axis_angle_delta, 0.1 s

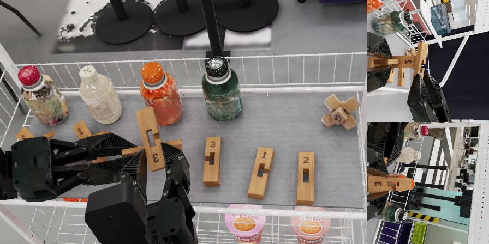R 485 -5 186, 93 26 -25, 30 -95 13, 24. L 512 47 141, 33 -92 -20, -94 -30 -15, 8. Camera 151 -202 733, 56 24 -79, 14 -97 -19

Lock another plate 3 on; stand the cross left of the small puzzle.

right position: 0.2 0.0 -0.1; rotation: 0.02 -1.00 -0.06 1.1; gripper: 0.0
left position: 0.0 0.0 -0.1; rotation: -0.42 0.88 0.24 0.2; gripper: 0.0
